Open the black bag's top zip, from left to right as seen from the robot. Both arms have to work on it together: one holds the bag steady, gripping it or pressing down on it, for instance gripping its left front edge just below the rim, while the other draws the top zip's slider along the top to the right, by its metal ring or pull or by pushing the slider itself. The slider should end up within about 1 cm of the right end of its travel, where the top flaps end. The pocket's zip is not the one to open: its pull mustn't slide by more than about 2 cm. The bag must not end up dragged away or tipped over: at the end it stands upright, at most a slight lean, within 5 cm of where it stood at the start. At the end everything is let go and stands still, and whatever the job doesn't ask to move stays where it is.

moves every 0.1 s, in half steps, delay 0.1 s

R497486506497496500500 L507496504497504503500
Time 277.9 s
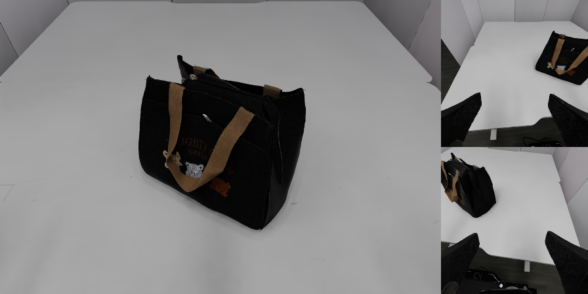C545 R570555271490556582599496515101 L425552275507553585600499492101

R496472513497494500500 L513494507494510503500
R490448527493490499500 L523488514490518507500
R487432538493486499500 L531480520486524508500
R486432539493486499500 L534478520489526508500
R483432548494484497500 L537478523489528508500
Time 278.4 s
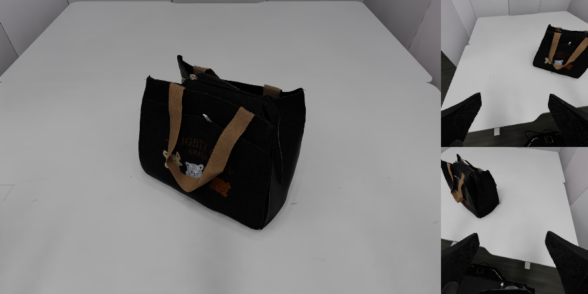C545 R569548275485560579598497521101 L428550277511559580599504484101

R478434555493484499500 L539480526487528507500
R477432562493484499500 L539478529487530507500
R473436566494484497476 L541480533487532507500
R473442572494486497476 L539480534487532507500
R470448575494486497487 L542480537487532504500
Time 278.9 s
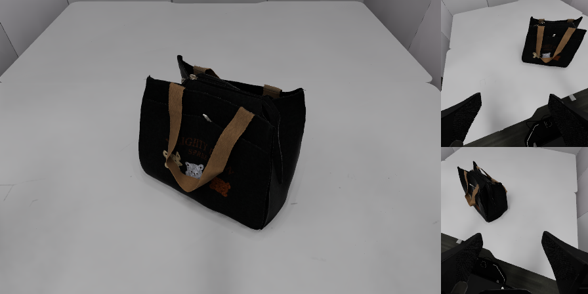C545 R564535285476565572594498533084 L434547283522568570593507464101

R464454577494486497462 L544480539489532503483
R457460579493484499463 L543482544490532501484
R454464579494484500477 L543484547493534501492
R454472579494486497495 L543486550494536500474
R448478579494486497500 L543488550493536499475
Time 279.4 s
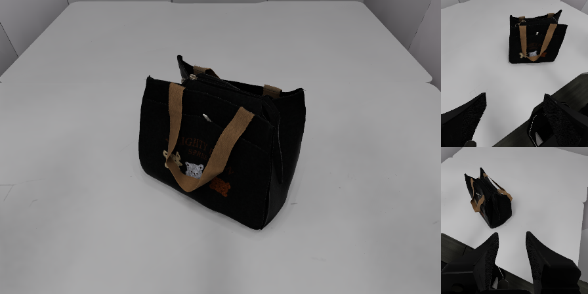C545 R557527300472570565591498542041 L442545292534574558582506444079

R446484579496484499500 L543490553492534497487
R446490579496486499500 L543494558493534496500
R441496577496486499500 L543498561494534494500
R437498576496486499500 L542500563494534494500
R434504573496486499500 L542504568497534491500
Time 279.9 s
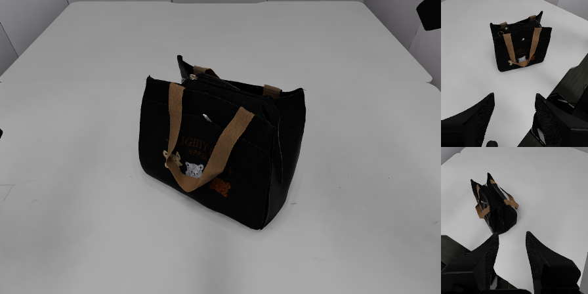C545 R546526315467575557586499551041 L450544304547577544567502426061

R434508570496486499500 L542508571499534490500
R434510567497486497500 L543512572497534489500
R453506546499490499500 L531504548500522492500
R452510542499490499500 L528510548501522490500
R447516546499490499500 L529516555502524487500
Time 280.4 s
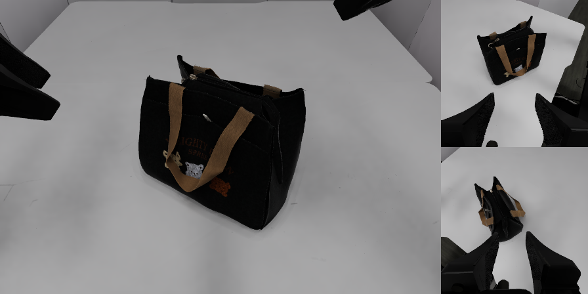C545 R535529327464579550582500558041 L457548318558575531551497414061

R436522555497488497500 L535524570503528486500
R452518542499490499500 L526516553502520487500
R449520539499490499500 L524520553504518487500
R444524541500490497500 L525526557504520484500
R433530546499488499500 L529534567506522483500
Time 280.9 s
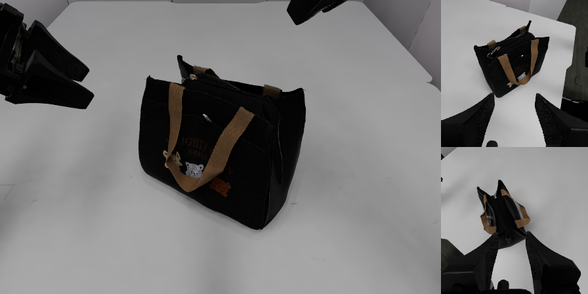C545 R525533335463581545578501563041 L461554330566571524538496407061

R449524536499492499500 L522524551504518487500
R449526534499492499500 L521524547506516486500
R442530535499490499500 L521530550504516484500
R433538538499488499500 L522538557506516483500
R452530528500492497500 L517524540504512487500
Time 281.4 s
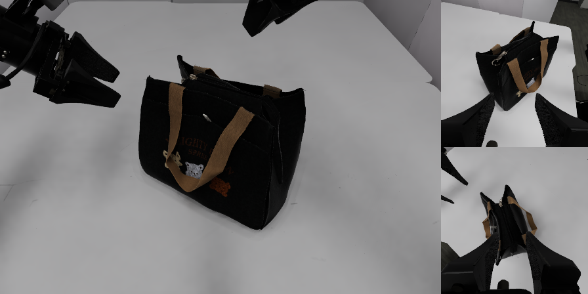C545 R514540342462583540574502568041 L465563342574565517526496404061

R455528522501492499500 L514512526506508489500
R456524521501494499500 L511504517504506490500
R457522522501494501500 L510502516503506492500
R462522521500494500500 L508502514501506493500
R470518518 L507500510500504492500
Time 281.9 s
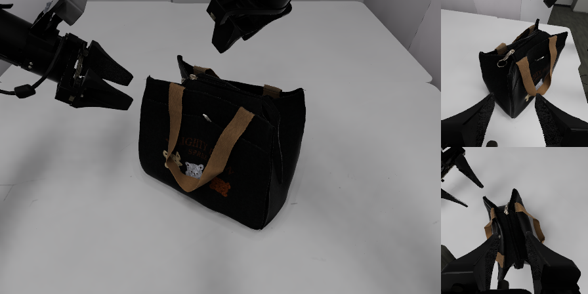C545 R505547346461585536570502571041 L467568347577562516521498402061

R474512514 L507498507500504492500
R479510510503496500500 L506494503501502493500
R480506511 L504492501500502494500
R482506513503496500500 L503490500
R480508514 L503490500
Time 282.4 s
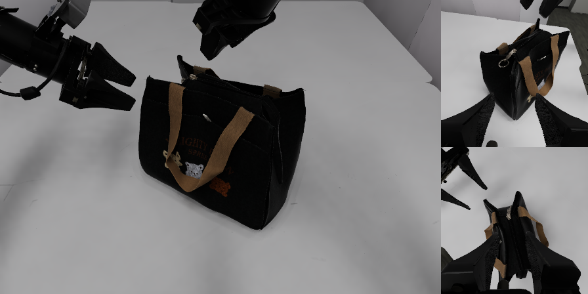C545 R502550347461585534569502572041 L468569348578560515520498402061

R480508511 L503492500
R483506508 L504494499
R490502507 L503496500
R493500507
R496498507
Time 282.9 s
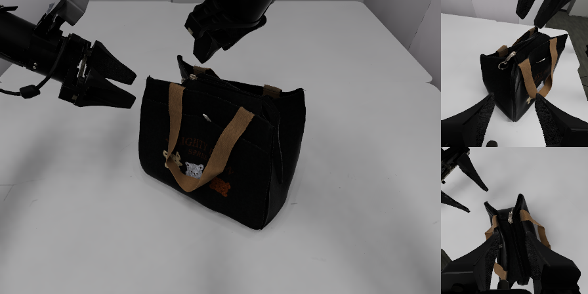C545 R499551348461586534568502573041 L468568348580559514520497402061

R496498507
R496498507
R494500506
R497500503
hold
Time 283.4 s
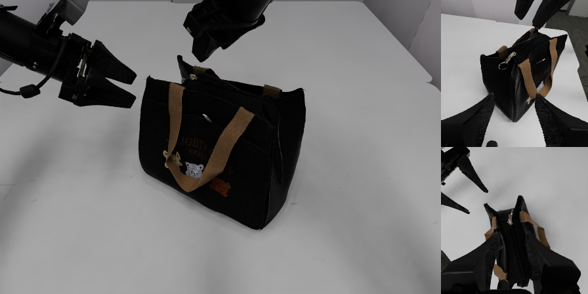C545 R499551349460585534568502573041 L468568348580559514520497402061

hold
hold
hold
R494504506499496499495 L510506504499502504486
R489508508499494499495 L520514509499502510486
R479514515499490499493 L535526513497504514485
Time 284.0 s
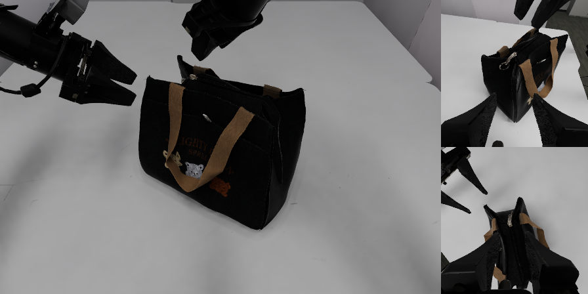C545 R498551350460585535568501574037 L468568349580559514520497402051

R474520517494488497495 L544536513497504517491
R480518511493490499500 L534530512498502513495
R480520508493490499500 L523524509501498510492
R480518508493490499500 L514518509501498507492
R482516510494490500500 L513516507503498506500
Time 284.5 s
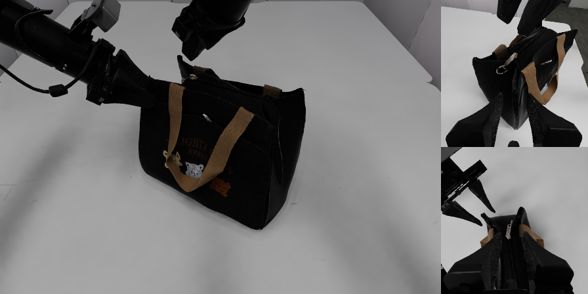C545 R493554355459585533562499578032 L475572351576564511517496402034

R490512501492492500500 L507514504
R492512500493494501500 L504510504501498504476
R493510499494496500500 L503508503501498504477
R490512499494496500500 L501506501501498504489
R490514501494498500500 L500506503501500504494
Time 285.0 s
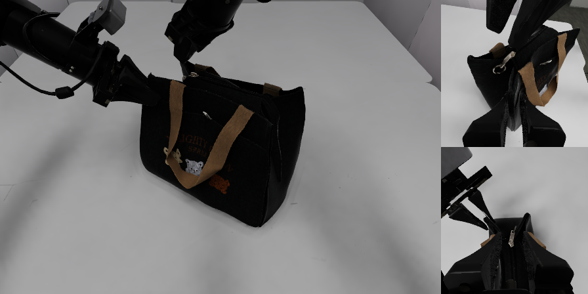C545 R490557357458585531558500581032 L476573351576564511518496402015

R496510499494498500500 L500506503501500504494
R494510497494498500500 L501506501501500504486
R494510494494498500500 L500506503503500503486
R496508493493498501500 L500506500503500503486
R497506491493500501500 L500506500
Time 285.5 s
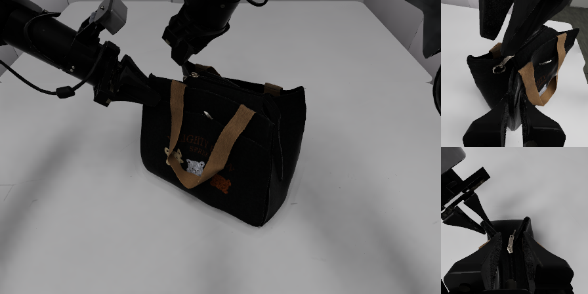C545 R489559358458585531558499582032 L476573351576564511518495402014

R499502490494500500500 L500504500
R499502490 L499504501
R499502490494500500500 L497504500
R500502492494500500500 L497504500
R501502493 L497504500
